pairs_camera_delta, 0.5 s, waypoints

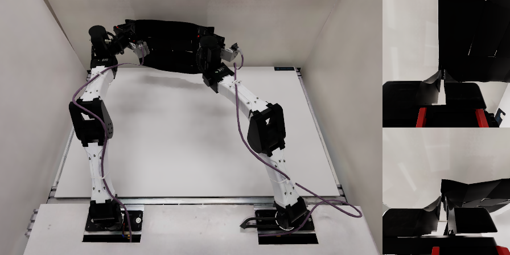R 47 -377 854, 15 -86 48, -7 48 87, 9. L -237 -422 891, 61 -72 33, 14 51 85, 9. Camera 859, -1 -52 -85

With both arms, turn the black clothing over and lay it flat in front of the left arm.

R: position x=+3 y=-2 z=+8 rotation rx=-0.2 ry=+1.7 rz=-0.5 grip=-9 | L: position x=-4 y=-5 z=-9 rotation rx=+1.3 ry=-0.3 rz=-0.4 grip=-9
